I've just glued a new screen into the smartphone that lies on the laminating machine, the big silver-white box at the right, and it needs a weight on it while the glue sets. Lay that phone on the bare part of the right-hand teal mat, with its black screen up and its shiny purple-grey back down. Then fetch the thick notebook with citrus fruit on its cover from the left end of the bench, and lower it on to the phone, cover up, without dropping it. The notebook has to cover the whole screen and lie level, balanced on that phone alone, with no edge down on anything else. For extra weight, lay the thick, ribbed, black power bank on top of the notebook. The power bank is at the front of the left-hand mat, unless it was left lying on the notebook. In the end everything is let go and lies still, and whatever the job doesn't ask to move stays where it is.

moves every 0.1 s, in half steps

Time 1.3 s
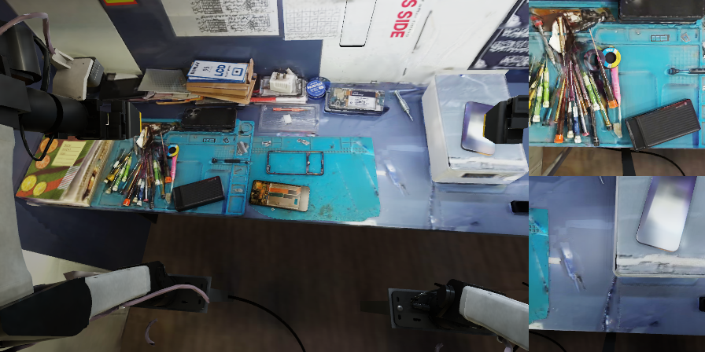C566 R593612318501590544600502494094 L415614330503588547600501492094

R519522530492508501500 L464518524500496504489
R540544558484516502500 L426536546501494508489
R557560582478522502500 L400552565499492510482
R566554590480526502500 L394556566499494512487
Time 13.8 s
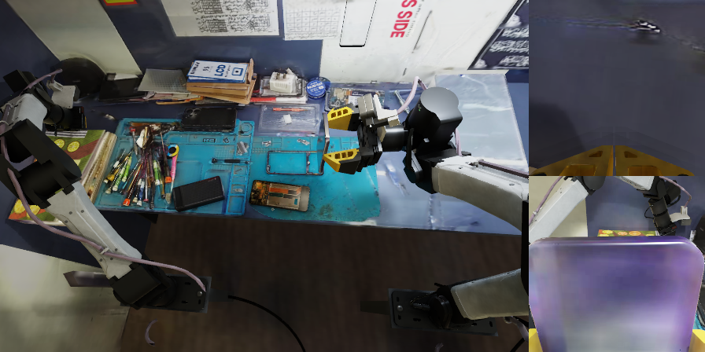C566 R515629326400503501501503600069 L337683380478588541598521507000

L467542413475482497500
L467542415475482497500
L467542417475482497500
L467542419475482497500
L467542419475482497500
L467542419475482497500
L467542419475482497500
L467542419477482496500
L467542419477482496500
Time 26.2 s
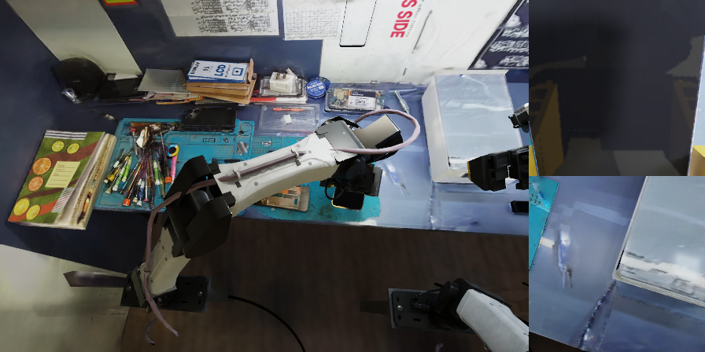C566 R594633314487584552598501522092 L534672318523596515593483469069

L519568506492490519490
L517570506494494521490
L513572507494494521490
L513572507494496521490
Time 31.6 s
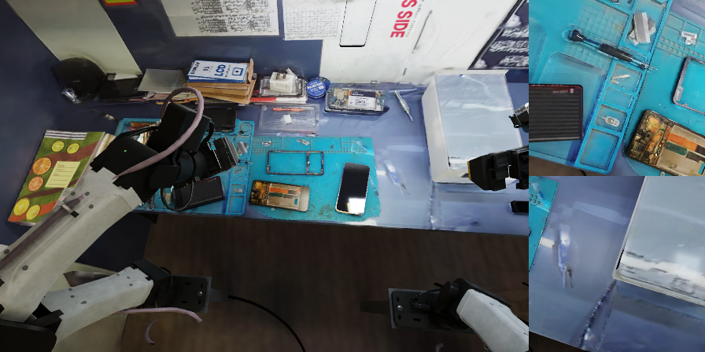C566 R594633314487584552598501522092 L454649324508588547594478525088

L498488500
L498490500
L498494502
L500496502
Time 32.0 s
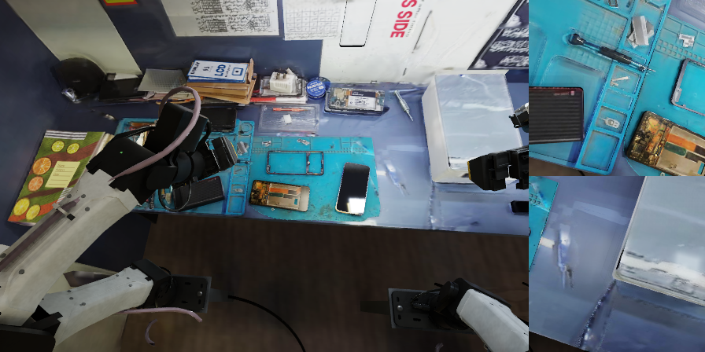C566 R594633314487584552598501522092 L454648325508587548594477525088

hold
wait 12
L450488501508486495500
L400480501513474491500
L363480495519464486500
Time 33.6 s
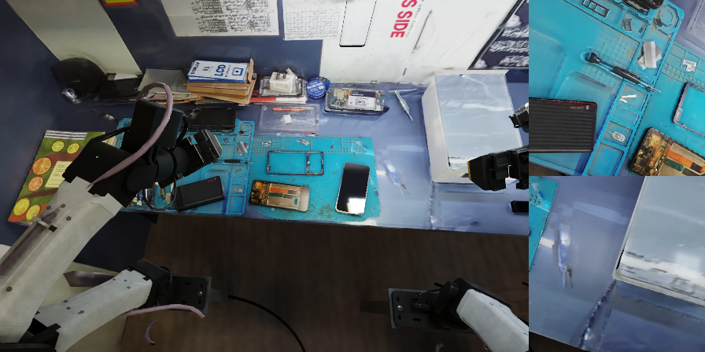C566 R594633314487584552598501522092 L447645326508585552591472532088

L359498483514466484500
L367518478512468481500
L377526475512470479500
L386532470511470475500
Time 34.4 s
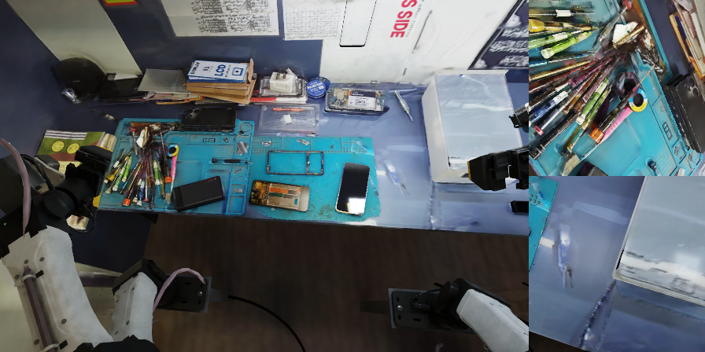C566 R594633314487584552598501522092 L396644318489572569549444567088

L403534474522470461500
L401538474522468459500
L399536475524466461500
L399534475526464463500
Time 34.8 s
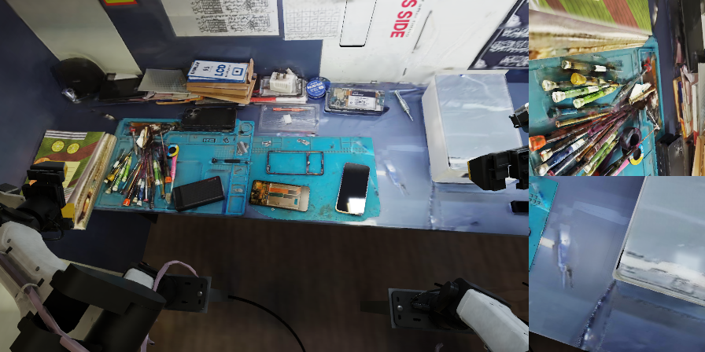C566 R594633314487584552598501522092 L371648313481566573517429568088

L397530475528460461500
L400536470532466464500
L400536466539470470500
L411546457548484481500
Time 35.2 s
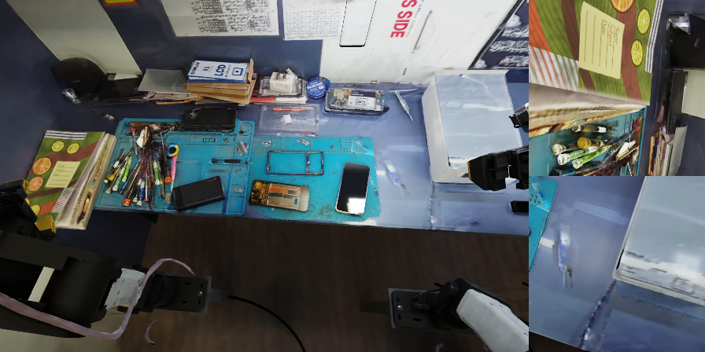C566 R594633314487584552598501522092 L350654307471556578495418557088

L427560454555494488500
L449580451559506492500
L471594453563516491500
L495598472555520490500
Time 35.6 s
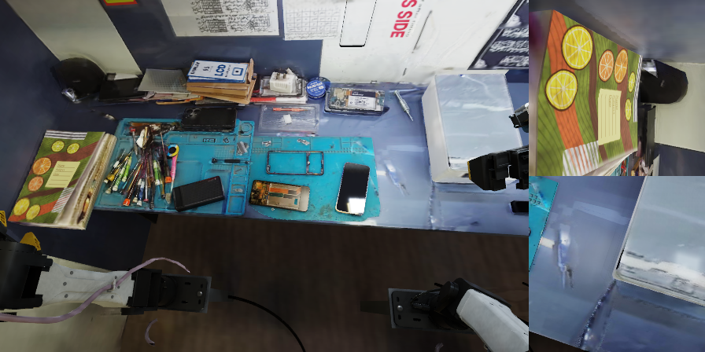C566 R594633314487584552598501522092 L332665297465531589501406533088

L517598492549522489500
L534598513540524484500
L540608518533522474500
L542578514523516467500
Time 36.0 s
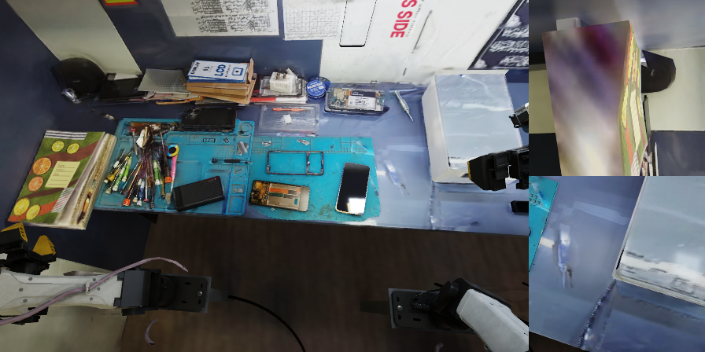C566 R594633314487584552598501522092 L330679298471513595511402517088

L537542508515510468500
L523506506508508483500
L519504504505506489500
L519506504503506492500
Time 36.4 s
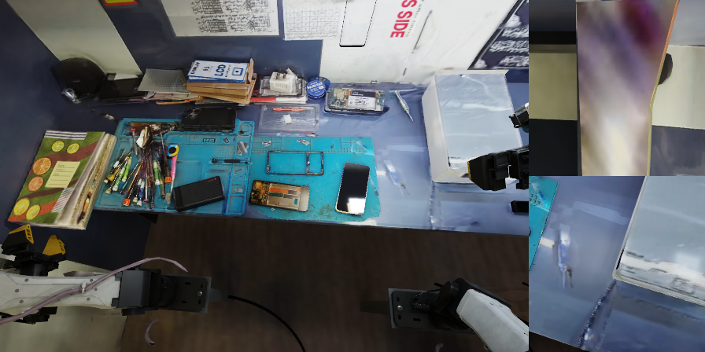C566 R594633314487584552598501522092 L332683298475511596501401512088

L517506504503504494500
L514504502502504496500
L512506501
L510506501
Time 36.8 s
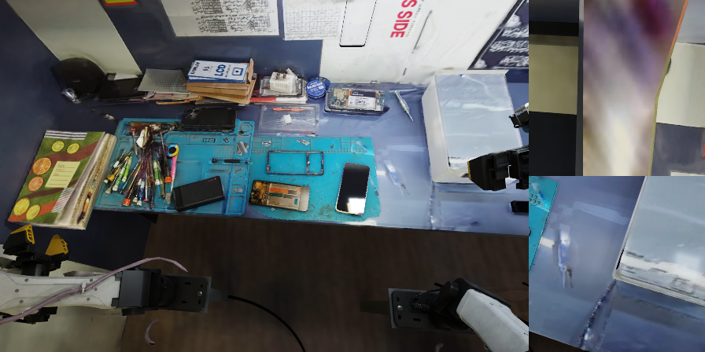C566 R594633314487584552598501522092 L334683298477511597497401510088

L506502501
L506502501
L506502499
hold
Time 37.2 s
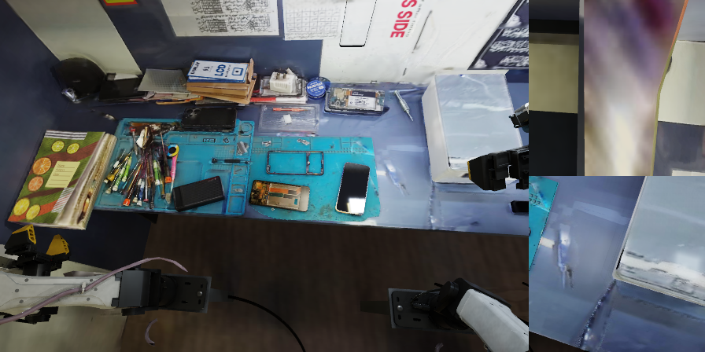C566 R594633314487584552598501522092 L334684299477511597498401510088

hold
hold
hold
hold
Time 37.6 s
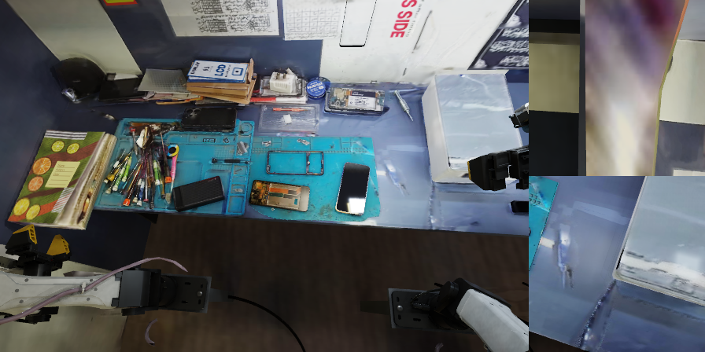C566 R594633314487584552598501522092 L335684299477511597498401511088

hold
hold
L503498528502508500500
L508498551502516502500
L507500548504516498500
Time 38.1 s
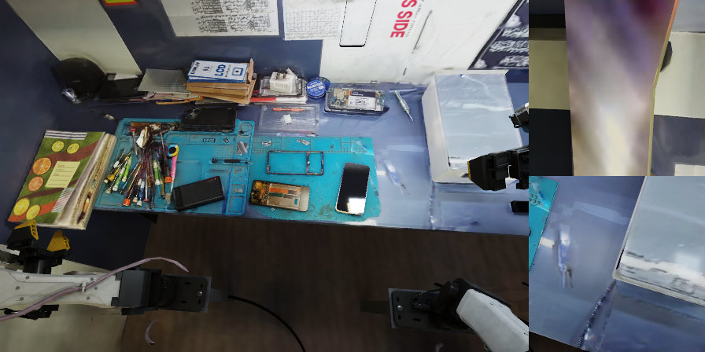C566 R594633314487584552598501522093 L335683301480510597501401510088

L503506548504516496500
L497504543504514498500
L495502545504514498500
L495502533504510496500
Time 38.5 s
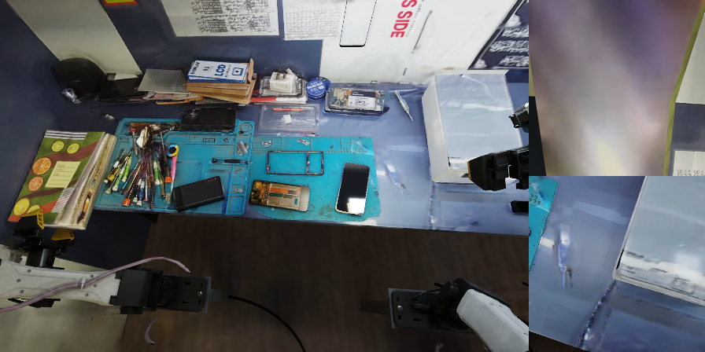C566 R594633314487584552598501522093 L338683309488508599502400509088

L493502527504508496493
L493502525504506498493
L493504525504506498500
L495504525503506494500
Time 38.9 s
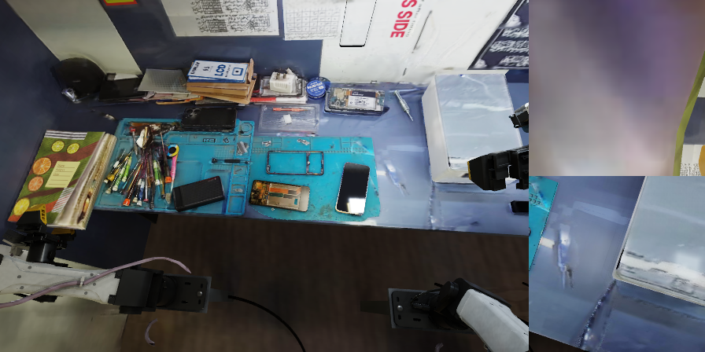C566 R594633314487584552598501522093 L338683313493506600504400507082

L494504523501506494500
L492504523502506496500
L492502523
L492504517
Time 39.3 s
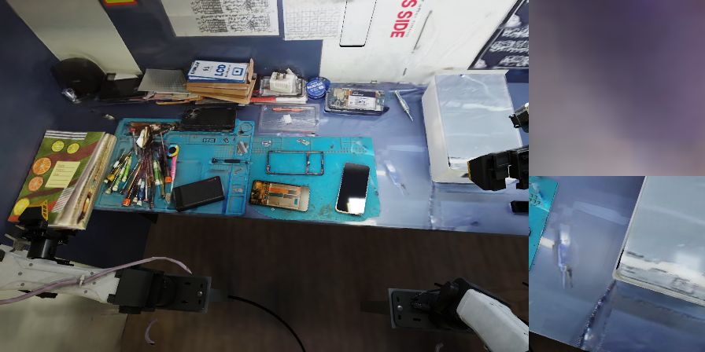C566 R594633314487584552598501522093 L339683316496506600502400506082

L491504511
L488504505
L487504505
L487504505
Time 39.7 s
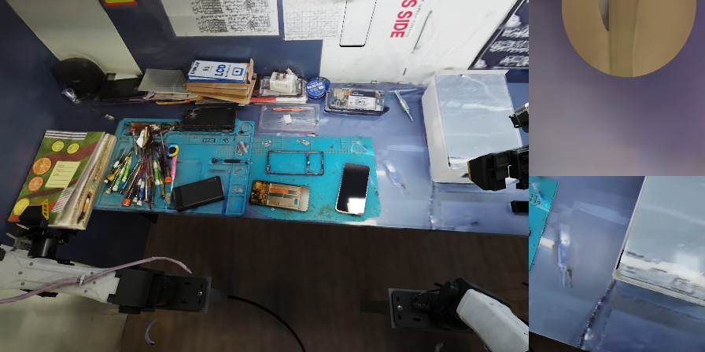C566 R594633314487584552598501522093 L339683316496506600502400506082

L487504505
L490504505
L494502503
L494500501
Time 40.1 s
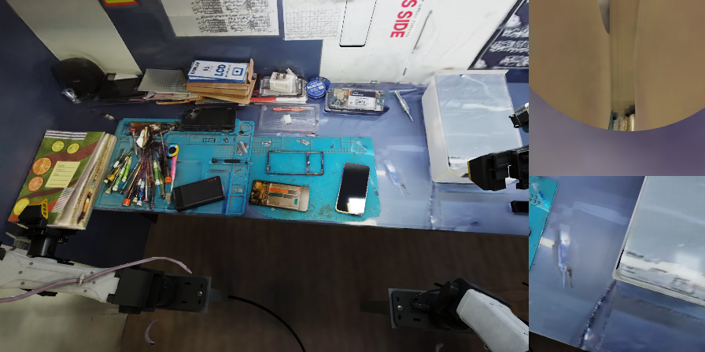C566 R594633314487584552598501522093 L338683317497505600501400506082

L496500500
hold
hold
hold
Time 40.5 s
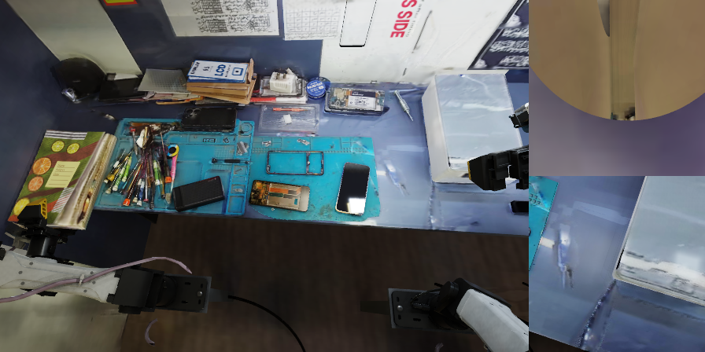C566 R594633314487584552598501522093 L338683317496506600501400506082

hold
L500500500500502500460
L500500500500502500460
L502500500500502500460
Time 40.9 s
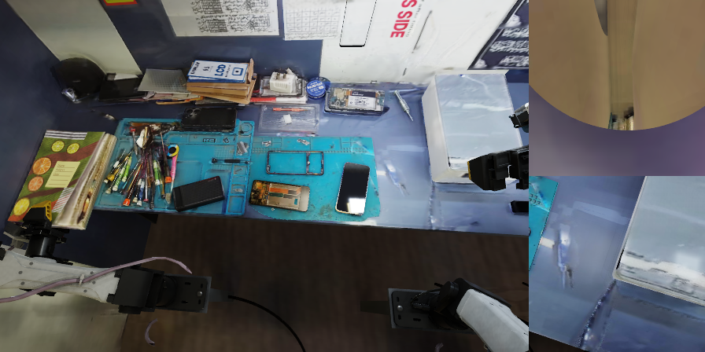C566 R594633314487584552598501522093 L337683317496505600503400505045

L504504500500500498460
L502504500500500498460
L502504500500500498460
L502504500
L502504500
L504484500
L508464501502500500490
L510444501
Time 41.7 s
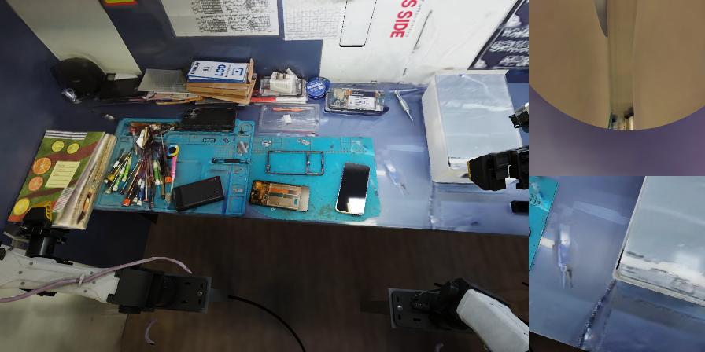C566 R594633314487584552598501522093 L338683317496505600502400505044

L512426503504500502490
L510408501
L506396501505502506490
L504384500505502510490
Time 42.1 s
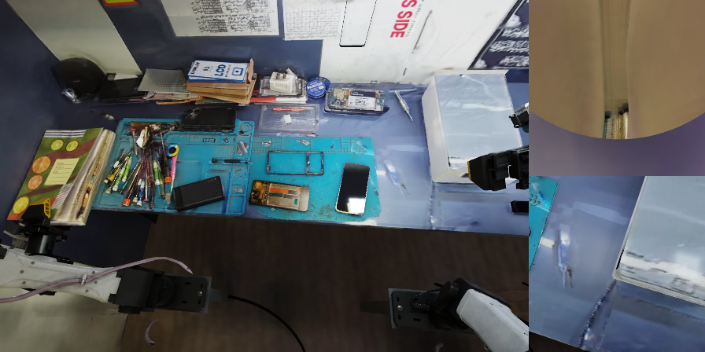C566 R594633314487584552598501522093 L340679317494506600495400506044

L504376502508504517490
L506366501509508523490
L510362503509510525490
L512378503507512527490
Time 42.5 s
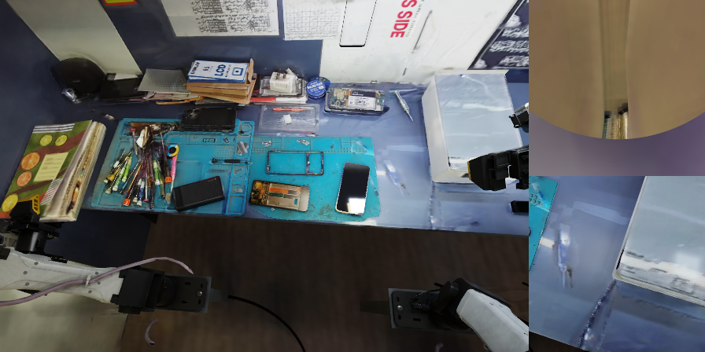C566 R594633314487584552598501522093 L339670317492505600493400505044

L512400503507512527490
L510420501505510526490
L512428501505510524490
L512426501505510526490
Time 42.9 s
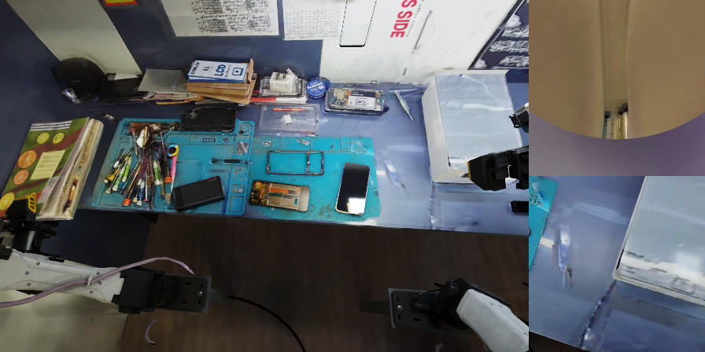C566 R594633314487584552598501522093 L339668317492505600492400504043

L510422501505510530490
L510426503505510528490
L508440501504508522490
L504460502503506514490
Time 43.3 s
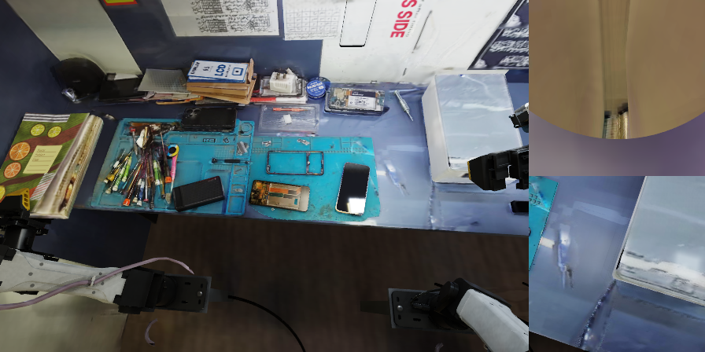C566 R594633314487584552598501522093 L341660318497502600503400502043

L498480500
L490494501
L486496501500492500490
L484496502500492502490
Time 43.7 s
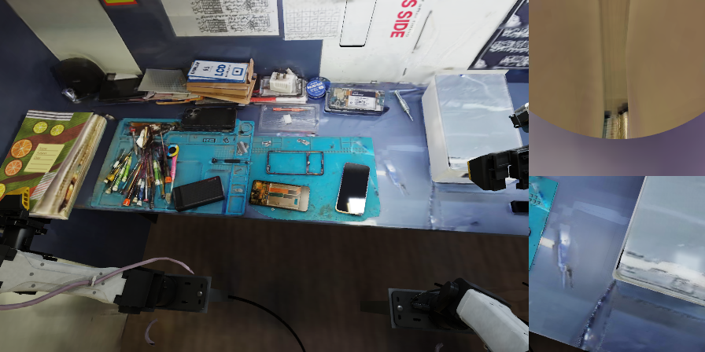C566 R594633314487584552598501522093 L342659318500502600503400502043

L486494501500492504490
L486496499500494504490
L490498499
L494498501
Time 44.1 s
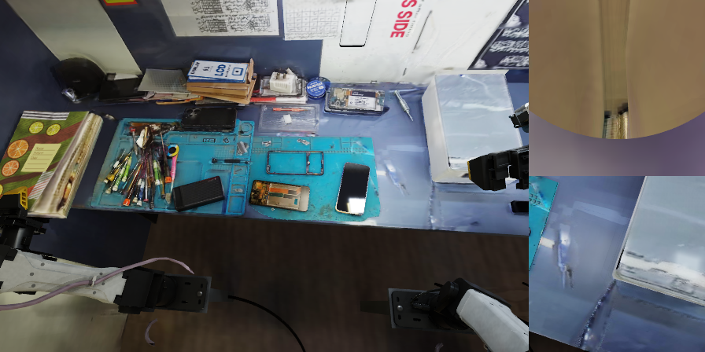C566 R594633314487584552598501522093 L341659318497502600503400502043

L496498500
hold
hold
hold
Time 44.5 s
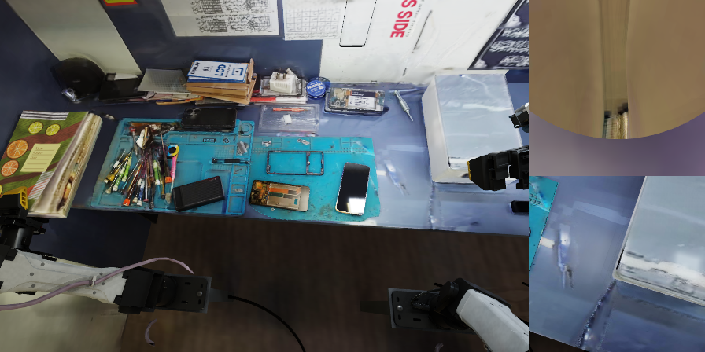C566 R594633314487584552598501522093 L341659318496502600504400502043

hold
hold
hold
hold
L531466507
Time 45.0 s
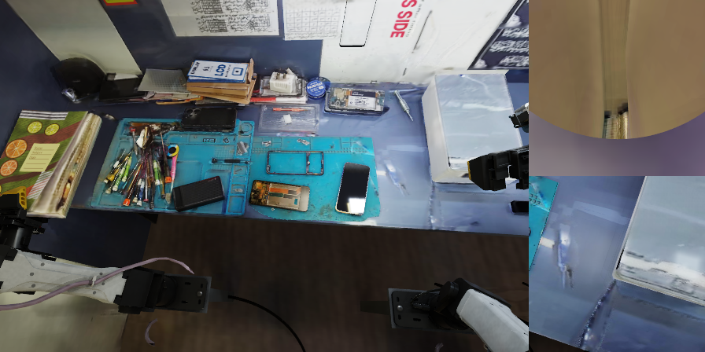C566 R594633314487584552598501522093 L340658318496502600504400502043

L560432512502500498490
L588404517504498500490
L603402519
L605420521503500488490
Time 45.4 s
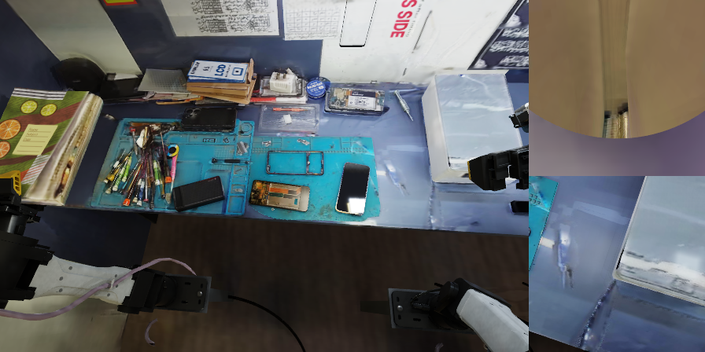C566 R594633314487584552598501522093 L354640321498500600509400500043

L599432520504496485490
L590440518504492485490
L585444519504490483490
L570458517504488485490
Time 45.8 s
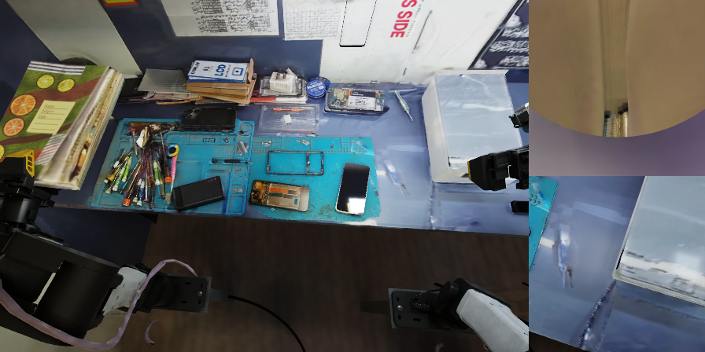C566 R594633314487584552598501522093 L373626325503498600507400498043

L558468516507486489490
L546478517505484487490
L542486518504484485490
L542488518505484489490
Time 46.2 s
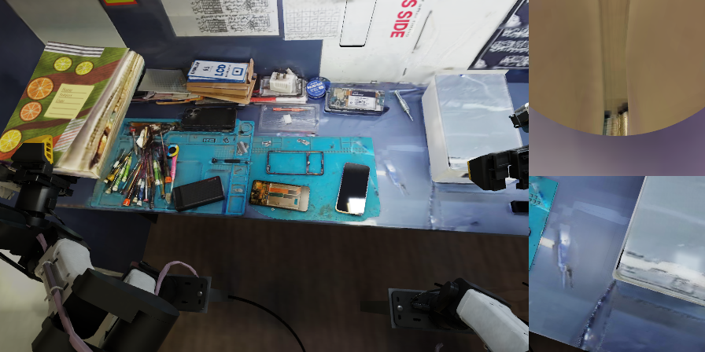C566 R594633314487584552598501522093 L386619327505496600506400496043

L542484520505484491490
L516492514505484493490
L517492512506484495490
L526494513503482494490
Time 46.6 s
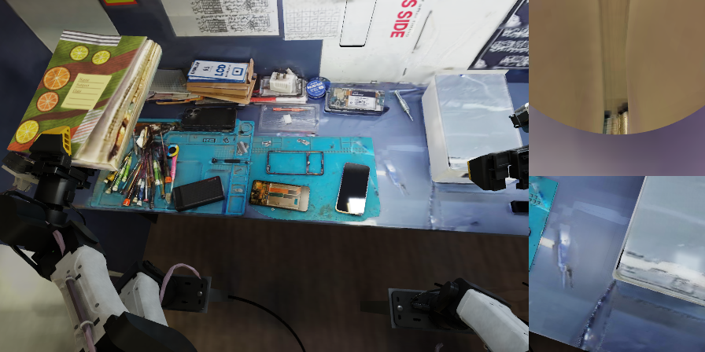C566 R594633314487584552598501522093 L399616330506495600503400494043

L540492516504482496490
L550486513506486501490
L551482511506488503490
L547482509506486503490
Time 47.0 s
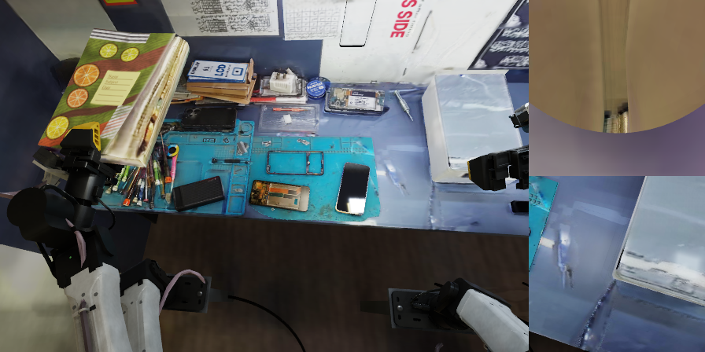C566 R594633314487584552598501522093 L412616331508496600501400496043

L545484509506484503490
L545480507509482505490
L547476505509480505490
L545476503511480505490
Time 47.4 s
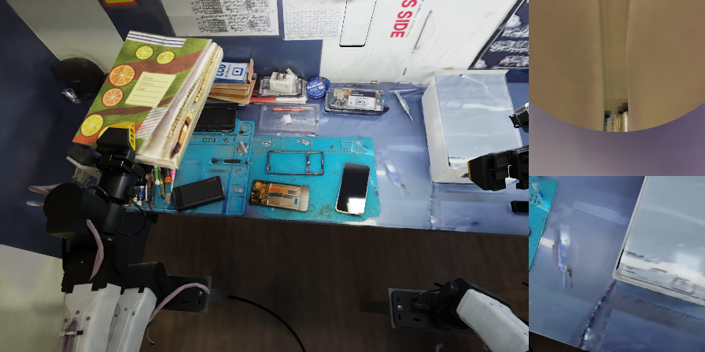C566 R594633314487584552598501522093 L427618331513500599503400500043

L543474503510480503490
L541474504510478501490
L543478503510478499490
L545484505508478497490
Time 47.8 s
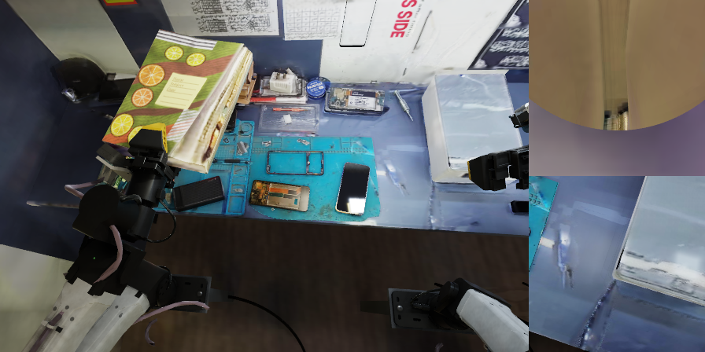C566 R594633314487584552598501522093 L443619329516500599508400499043

L547490505508480495490
L547502503504480496490
L550512501502482498490
L552522498500484498490
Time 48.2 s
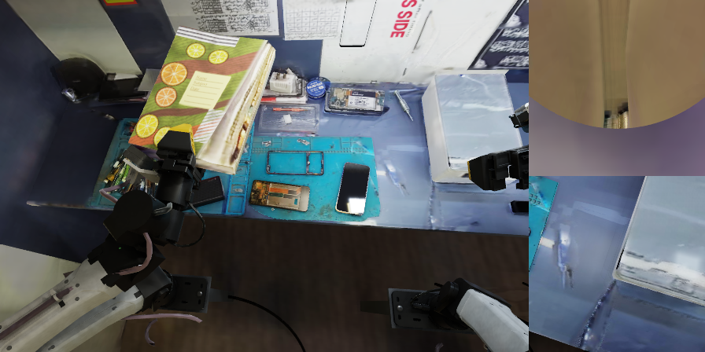C566 R594633314487584552598501522093 L456618328515497599507400496043

L556532496498488500490
L558540494498490500490
L561548491496492500490
L540540496496492502490
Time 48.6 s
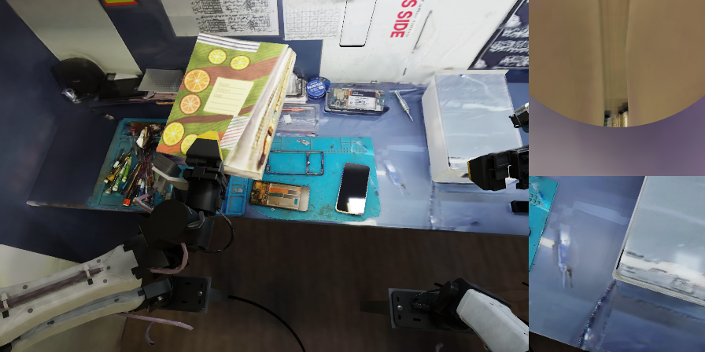C566 R594633314487584552598501522093 L467622325514497599506400496043

L542544494496494504490
L549544489498496502490
L563552485496498500490
L547548491495500507490
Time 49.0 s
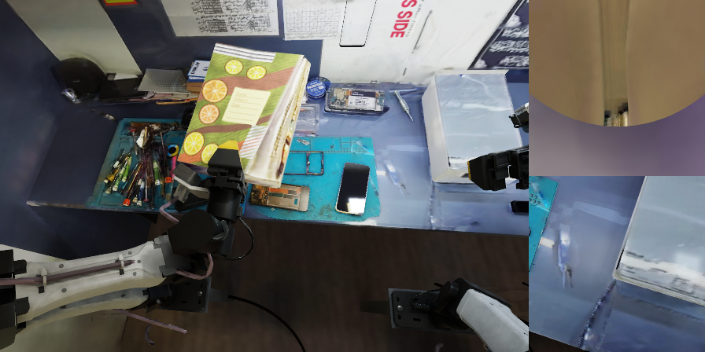C566 R594633314487584552598501522093 L474626323513497599506400496043

L553548488496500504490
L559540486498500498490
L566548481
L572552480498502500490
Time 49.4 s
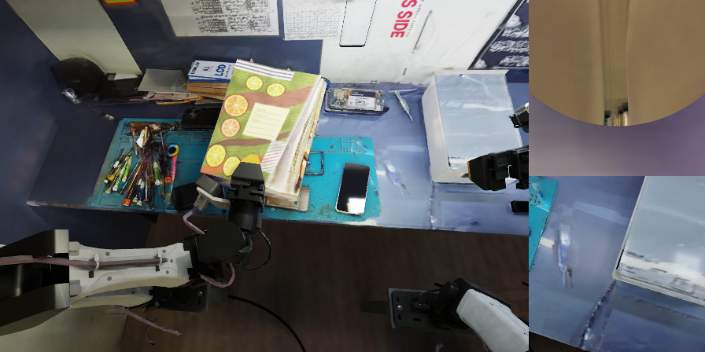C566 R594633314487584552598501522093 L483636319515500599511401498043

L576544478
L572538480499502494490
L568546477
L564556475498500498490
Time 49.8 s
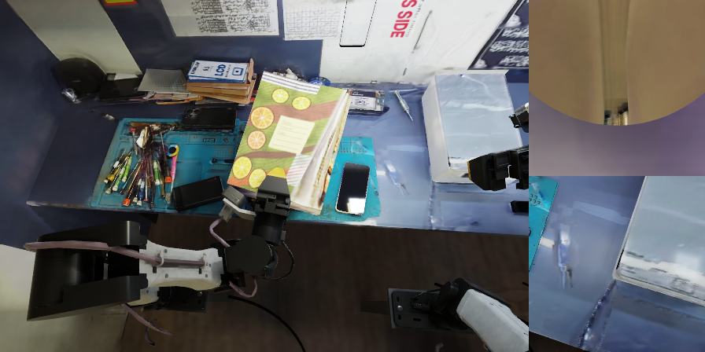C566 R594633314487584552598501522093 L495642315519499598509400497043

L556556476
L554562474498500498490
L552562474
L548562475
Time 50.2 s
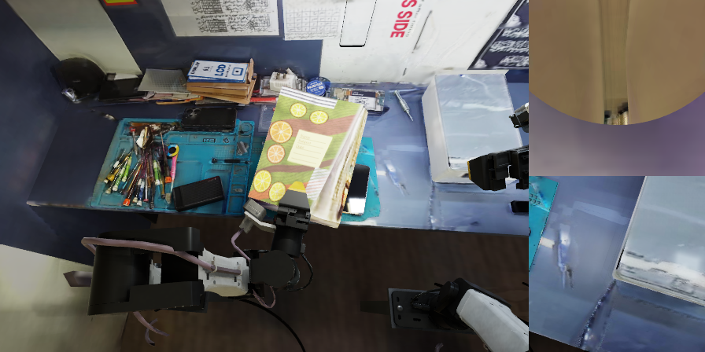C566 R594633314487584552598501522093 L504650310520499598509400497043

L530550483
L523546486
L521542488500498498490
L519544490
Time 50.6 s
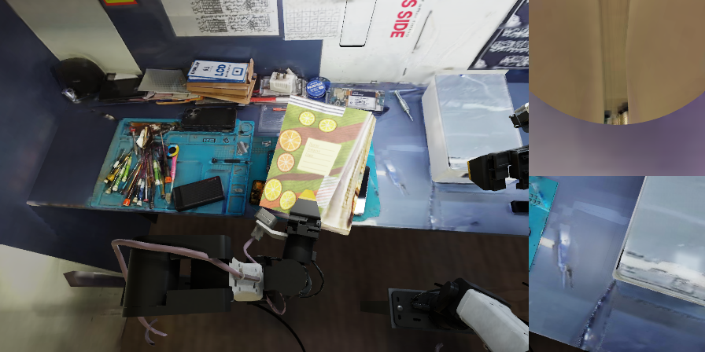C566 R594633314487584552598501522093 L509654307519499598506400498043

L517546488
L517542490499502506490
L515540490501504506490
L515538490501504506490
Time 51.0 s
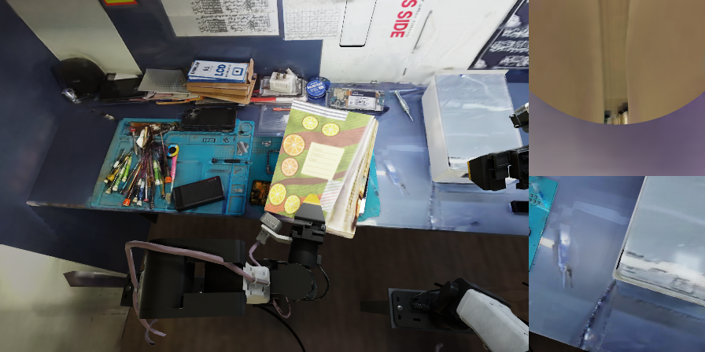C566 R594633314487584552598501522093 L511656306519499598505400498043

L515540490501504506490
L515538490501504506490
L511534493
L508530495
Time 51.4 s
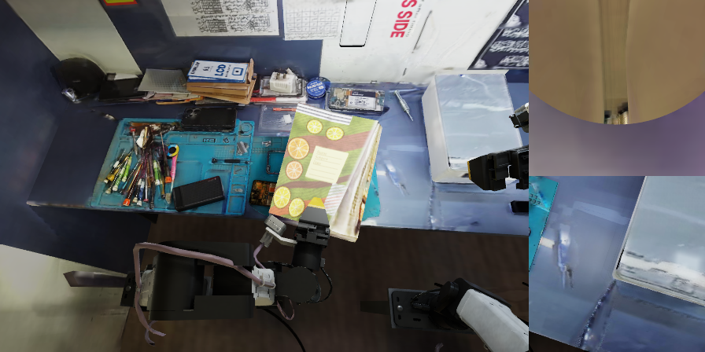C566 R594633314487584552598501522093 L513659305520499598507400498043

L504528498
L502526498
L502526498
L502526498
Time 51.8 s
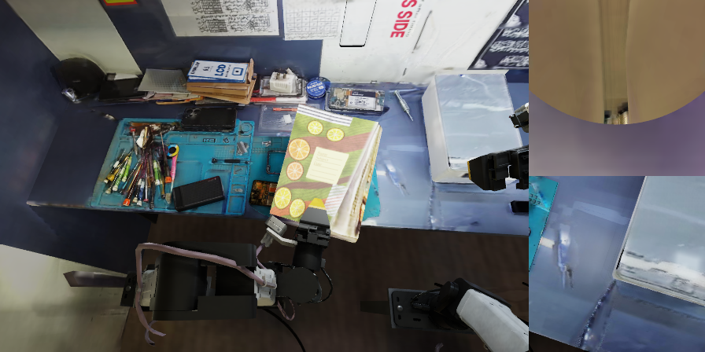C566 R594633314487584552598501522093 L513660305520499598508400498043

L500520498
L500508498
L500498498499502494490
L500496498499502494490
L500496500499502494490
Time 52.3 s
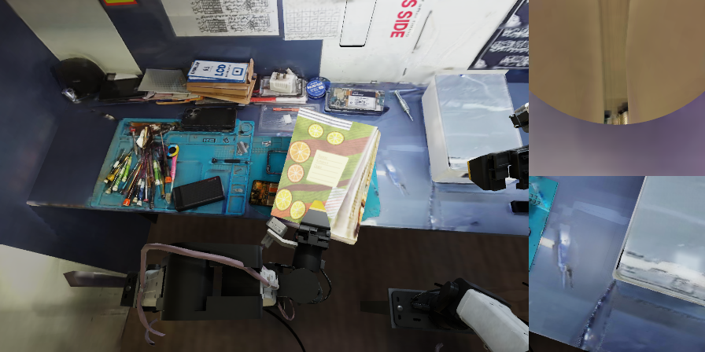C566 R594633314487584552598501522093 L513662304520500598511401498043

L500496500499500494490
L498496500499500494490
L498496500499500494490
L498496500
